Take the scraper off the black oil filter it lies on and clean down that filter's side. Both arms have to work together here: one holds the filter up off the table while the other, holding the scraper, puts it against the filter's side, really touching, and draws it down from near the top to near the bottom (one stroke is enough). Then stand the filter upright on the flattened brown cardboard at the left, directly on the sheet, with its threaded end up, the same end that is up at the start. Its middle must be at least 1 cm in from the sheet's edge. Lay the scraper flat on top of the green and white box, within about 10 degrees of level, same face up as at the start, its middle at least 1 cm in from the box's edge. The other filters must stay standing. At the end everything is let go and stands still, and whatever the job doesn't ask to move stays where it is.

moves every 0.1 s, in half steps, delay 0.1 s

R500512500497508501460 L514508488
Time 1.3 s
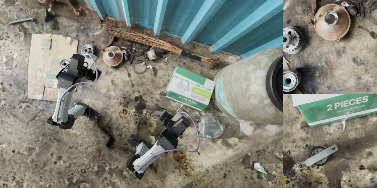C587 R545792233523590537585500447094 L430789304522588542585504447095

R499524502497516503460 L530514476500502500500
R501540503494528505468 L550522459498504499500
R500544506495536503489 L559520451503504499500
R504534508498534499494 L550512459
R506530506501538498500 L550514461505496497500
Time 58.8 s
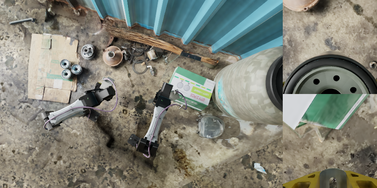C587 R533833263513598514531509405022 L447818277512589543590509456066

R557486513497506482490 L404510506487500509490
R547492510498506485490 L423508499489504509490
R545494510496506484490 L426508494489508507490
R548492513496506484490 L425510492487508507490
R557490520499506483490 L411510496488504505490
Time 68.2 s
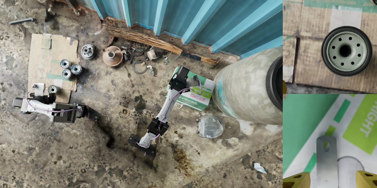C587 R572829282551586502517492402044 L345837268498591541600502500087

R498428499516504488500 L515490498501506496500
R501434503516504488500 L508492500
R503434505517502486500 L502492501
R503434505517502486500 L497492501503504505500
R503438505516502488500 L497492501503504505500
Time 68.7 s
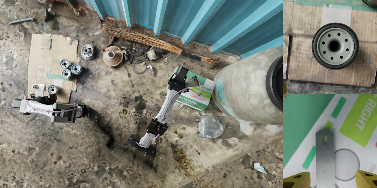C587 R570826281551586502516493402044 L348836267502592540600498498087

R502456507512502489500 L496492501
R503480511506500494500 L497494503
R503500509 L497496503
R502508507 L499498504
R503512503
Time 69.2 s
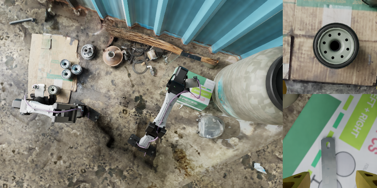C587 R570818282556583508516499401044 L347835267501591540600500497087

R501512503
R501512503
R502512501
R502512501
R502512501
R502512501
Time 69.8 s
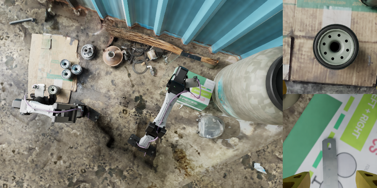C587 R571818282556582508515499401044 L348835267501591541600500497087

R500510500
R500504500
hold
hold
hold
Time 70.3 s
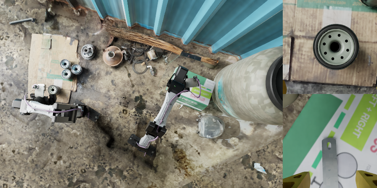C587 R571819282556583507515498401044 L347835267501591541600500497087

hold
hold
hold
hold
hold
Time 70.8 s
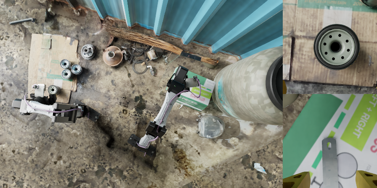C587 R571819282556583507516498401044 L347835267501591541600500497087

hold
hold
hold
hold
hold
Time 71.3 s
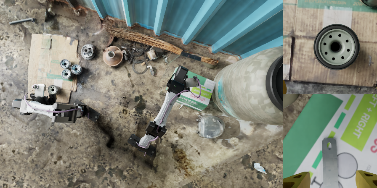C587 R571819282556583507516498401044 L347835267501591541600500497087

done
